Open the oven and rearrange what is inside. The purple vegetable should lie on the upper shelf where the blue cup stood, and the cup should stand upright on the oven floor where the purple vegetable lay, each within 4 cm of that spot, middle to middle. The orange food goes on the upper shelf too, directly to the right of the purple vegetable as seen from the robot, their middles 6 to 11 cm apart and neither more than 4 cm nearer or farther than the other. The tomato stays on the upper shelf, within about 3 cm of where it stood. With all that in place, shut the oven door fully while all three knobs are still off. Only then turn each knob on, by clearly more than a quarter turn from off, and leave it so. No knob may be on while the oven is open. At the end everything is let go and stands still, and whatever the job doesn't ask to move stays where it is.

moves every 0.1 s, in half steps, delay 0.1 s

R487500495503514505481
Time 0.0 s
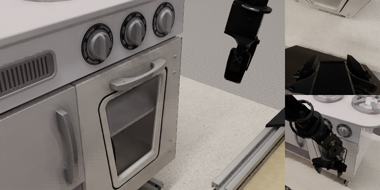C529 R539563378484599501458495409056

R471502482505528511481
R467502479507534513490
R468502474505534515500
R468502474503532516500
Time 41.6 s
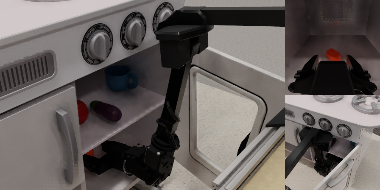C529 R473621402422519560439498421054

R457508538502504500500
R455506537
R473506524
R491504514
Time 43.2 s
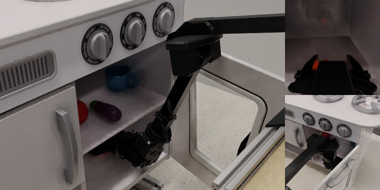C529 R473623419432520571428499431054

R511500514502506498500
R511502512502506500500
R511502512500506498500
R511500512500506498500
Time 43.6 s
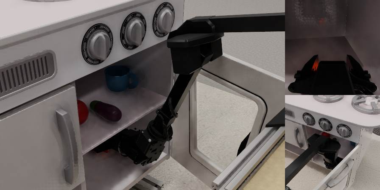C529 R475623422435520573425499433054

R508502507
R503500503
hold
hold
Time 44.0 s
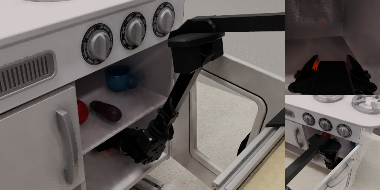C529 R476623422436520574425499434054

hold
hold
hold
hold
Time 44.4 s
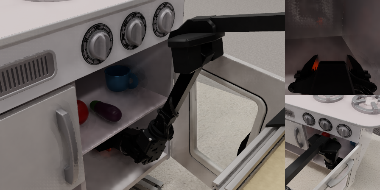C529 R476623423436521574424500435054

R504490481
R508478461
R519476449
R532478440
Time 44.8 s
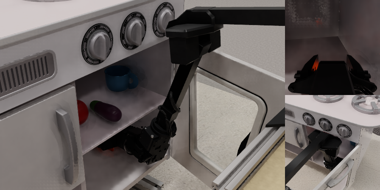C529 R480619419438520576423501437054

R533488446
R541488452
R547482453498502502500
R553482452
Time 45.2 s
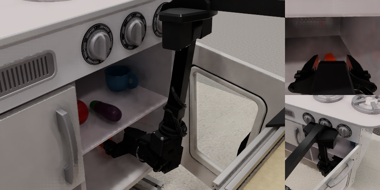C529 R487616410438520576423501437054

R532490468
R532486470
R543476464498502500500
R552474458498504498500
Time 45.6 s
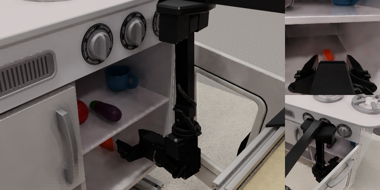C529 R497612402439520577422501438054

R530486471
R535470462495502497500
R550444450495504495500
R545432451492500493500
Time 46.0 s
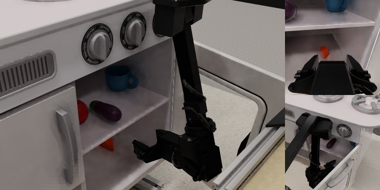C529 R504607396442523578420501440054

R530432461490498492500
R512424487495496497500
R498418500497492503500
R483424518499492506500
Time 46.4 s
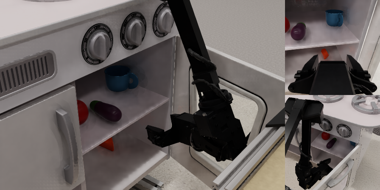C529 R509593389442529576421502439054

R474434530501492506500
R464448541503492505500
R458462544501494504500
R460472542501496504500
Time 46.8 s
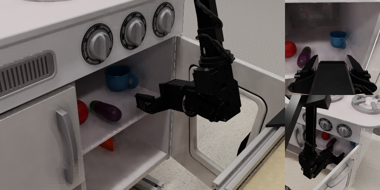C529 R503580396437526573425500434054

R468476530503496505500
R472484523
R476488522
R476486520502496502500
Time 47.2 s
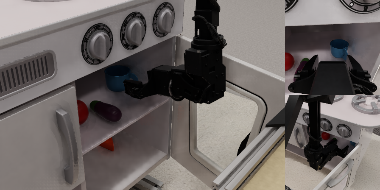C529 R497576401435524572426500433054

R479488517
R484492512
R486492509500496502500
R488494509
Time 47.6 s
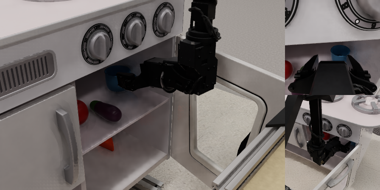C529 R495575404434523572426500433054

R490496508
R488494509
R488496509
R489496506
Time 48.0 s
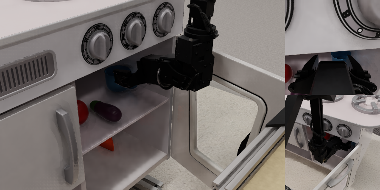C529 R493574406434523572426499432054

R494498501
hold
hold
hold
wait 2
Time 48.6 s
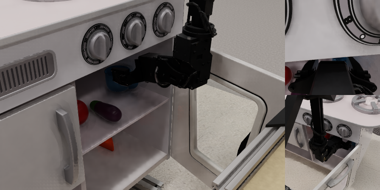C529 R492574406434523571427499432054

hold
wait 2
R483510518500498500494
R467518534500498500494
R475512528500500502488
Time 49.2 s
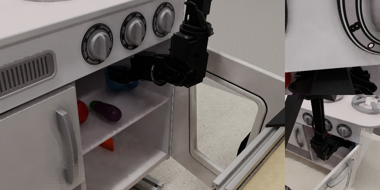C529 R489573409433522571428499431051

R484516520500500500488
R482518522500500498488
R487514515500500498489
R488514513498500500493
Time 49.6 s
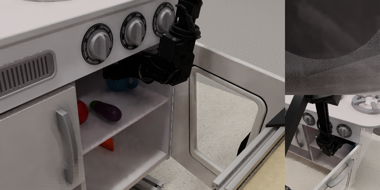C529 R485575414433521571428499431034

R487514515
R487514515
R493510508
R495510503
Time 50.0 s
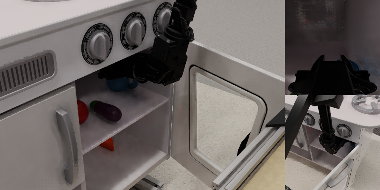C529 R482577417432521571428499431030

R495512505
R495512505
R495512505
R495514505
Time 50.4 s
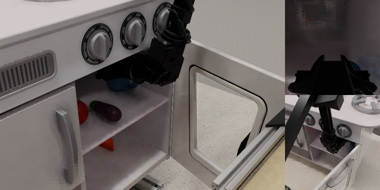C529 R481578418432521571428499431030

R495514503
R498510502
R500506500
R502506500
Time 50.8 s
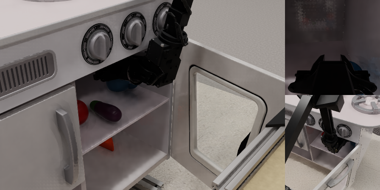C529 R480579419432521571428499431030

R502506500
R502504500
R502506498
R502504500
R502504500
hold
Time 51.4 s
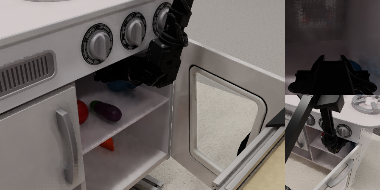C529 R480579419433522571428499431030

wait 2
R500502498500500500495
R500504498500500498495
R500502500500500500490
R500500500502500500490
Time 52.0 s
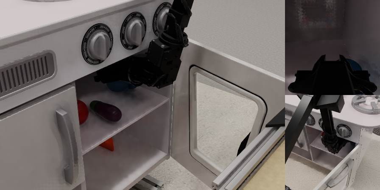C529 R480580419433522570428499431024

R503486493500500500490
R508472488500500500491
R511478483500500502492
R513484483500500502494
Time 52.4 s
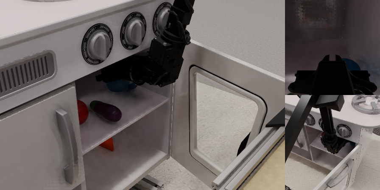C529 R482578418433524570428500431007

R515492482500502500495
R511492485
R508490490
R506490490
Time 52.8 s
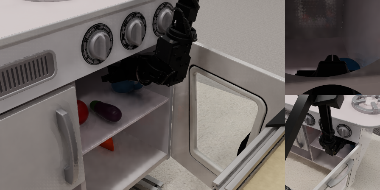C529 R485578415433525570428500431002

R506490490
R506490490500500502505
R505492493
R502492498
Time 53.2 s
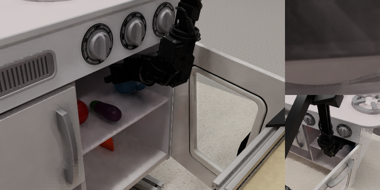C529 R486578414433525570428501431002

R500492498
R499492496
R498490498
R500492498
R500494500
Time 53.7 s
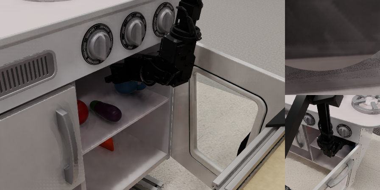C529 R486577413433524570428501430002

hold
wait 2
R510500490500496502500
R518500480500492502500
R517502484498494498500
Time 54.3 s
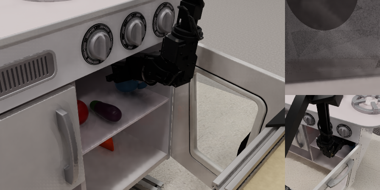C529 R488577411432523569429501429002

R513504485498494498500
R510504488500492502500
R511506485500492500500
R510506490
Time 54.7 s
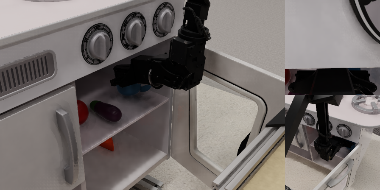C529 R488576408428522565433502426002

R509506494
R503510497
R503514495
R503516495
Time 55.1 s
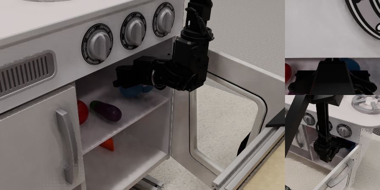C529 R489576407428522565433502426002

R503518495
R503512495
R502508498
R500504500
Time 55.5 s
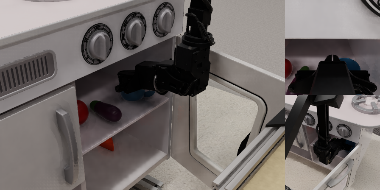C529 R490578406428522565433502426002

R500504500
R500504500
R500504500
hold
R500504498
R502504498
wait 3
R500500500498498500526
R502500500498498500526
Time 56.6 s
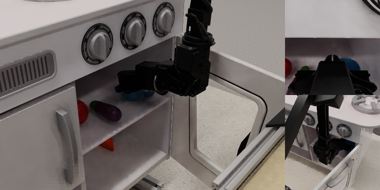C529 R490578406427523564434501425011

R499500504495498495516
R493502508491494488500
R489500506491492488500
R492500508492494490500
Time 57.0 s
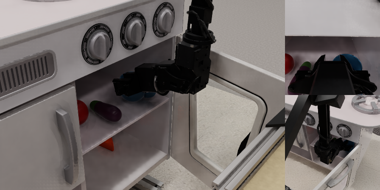C529 R490580406426530561437501423027

R492496508495496495500
R497496505
R499494504
R499494504
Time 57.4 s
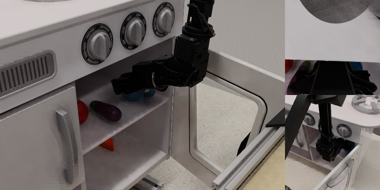C529 R489581406426535558438501421027

R497496503
R497494503
R498496502
R498496502
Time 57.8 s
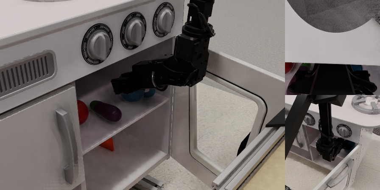C529 R489581406426535558438501421027

hold
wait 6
R500500502500500500495
R500500502500500500495
R500500500500500500490
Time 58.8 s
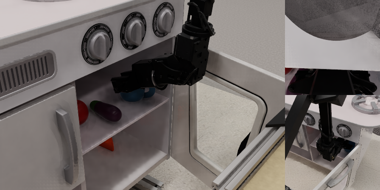C529 R489580407426535558438500421023

R502500500500500498490
R500500500500500500490
R500500500502500500492
R500500500500500500494
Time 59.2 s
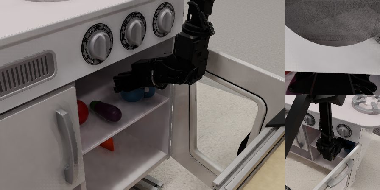C529 R489580407426535558438500421010

R502502500500500500495
R500500500502500500495
R500502500500500500495
R500500500500500500495
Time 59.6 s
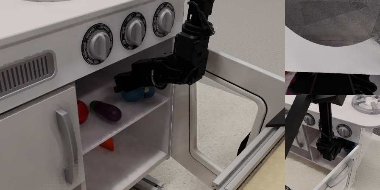C529 R489580407426535558438500421006

R500500500500500498505
R503492497
R505482493
R503484495
R503496497
hold
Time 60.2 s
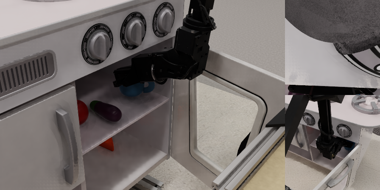C529 R489577407426534558438501421006

hold
R524496478
R546490459
R550482446500496500500
R543478443
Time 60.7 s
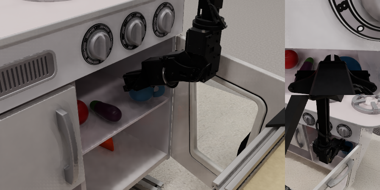C529 R496577400426536558438500421006

R526484461
R523492456500494500500
R526492443502492500500
R527498447500492498500
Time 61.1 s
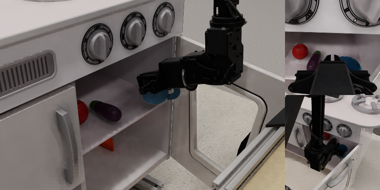C529 R502573391424534555441500419006

R522506444500488498500
R525514435500486498500
R520518444497488497500
R505532456497482497500
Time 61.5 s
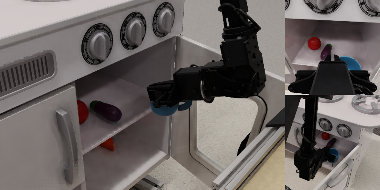C529 R505575380419534548449500414006

R494544464500478498500
R490562472500478498500
R482568485502480500500
R481572490502480500500
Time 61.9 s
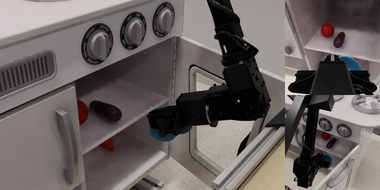C529 R504584374414536537460499408006

R489546496500488500500
R485546505500492500500
R475558508500486500500
R473570508502484500500
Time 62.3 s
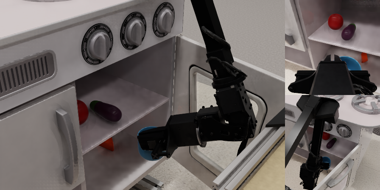C529 R499596373410534527471499404006

R486544509502492500500
R476538511500492500500
R461546517502486500500
R457552520502484500500
